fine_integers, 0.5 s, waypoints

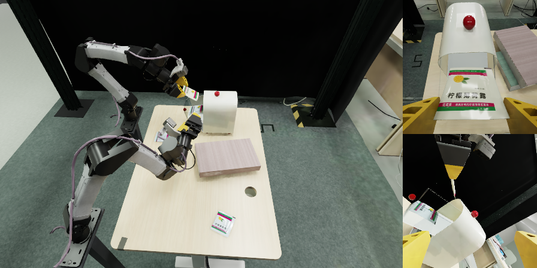R 350 101 215, 14 96 24, 48 -28 83, 93. L 310 282 240, 78 -4 -62, -5 -100 0, 68. Camera 444 -575 836, -5 69 -72, 100 6 0
35034,10068,21483,-5928,-16617,-22084,9300,30974,28240,23964,28037,-654,13590,6762

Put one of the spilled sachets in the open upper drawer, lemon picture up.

35140,9994,21457,-5987,-16639,-22165,9400,31149,28652,22564,28388,-500,13249,6446
